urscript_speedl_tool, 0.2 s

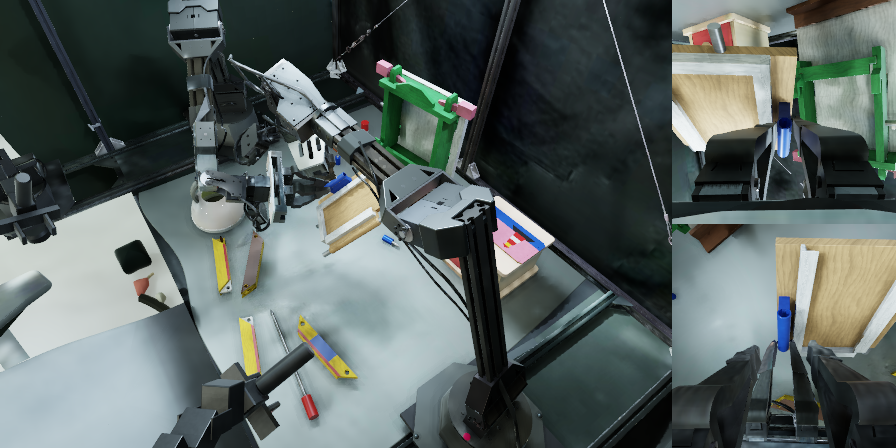R -19 558 616, 27 95 17, 15 13 -98, 34. L -28 614 622, 95 25 18, -15 -11 98, 11. Camera 794, -1 76 65, 100 1 0

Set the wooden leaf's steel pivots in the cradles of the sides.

speedl(in_tool([0.001, 0.002, 0.005, 0.01, -0.02, 0.00]), a=5) # right
rq_move(113) # right
speedl(in_tool([0.000, 0.000, 0.000, 0.00, 0.00, 0.00]), a=5) # left
rq_move(255) # left
